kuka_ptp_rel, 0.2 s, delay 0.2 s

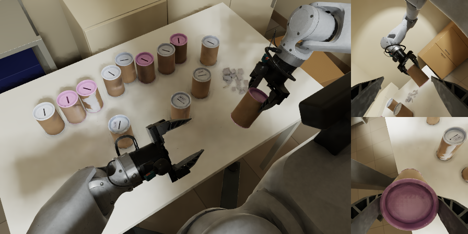R joints -14 -4 3 -124 45 45 53, 282 -182 199, -1 46 -89, 94 -30 -16, 70. L joints 158 10 -117 -119 -9 -57 1, 249 69 283, 0 -100 -1, -71 1 -70, 83. Camera 8 273 852, 46 -29 -84, -54 -84 0

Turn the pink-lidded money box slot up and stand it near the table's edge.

R: PTP_REL {A1 -0.62, A2 1.04, A3 -0.28, A4 -1.57, A5 7.58, A6 -5.61, A7 -2.66}
R: GRIP(58.2)
